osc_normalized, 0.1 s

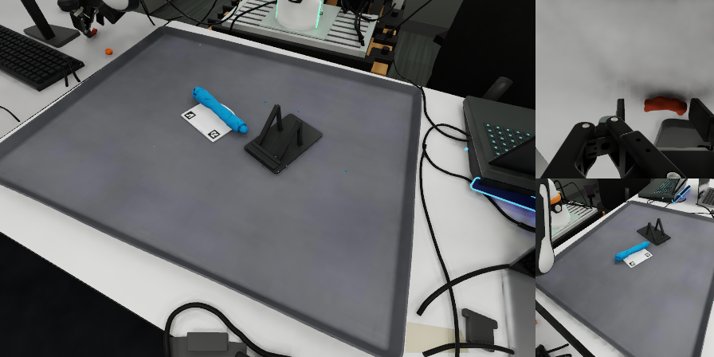R 372 -540 7, -3 -53 -85, 99 11 -10, 64. Camera 903 304 414, -52 -23 -83, -43 90 2

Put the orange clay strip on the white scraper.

[0.004, 0.000, 0.004, 0.000, 0.000, 0.000, -0.45]
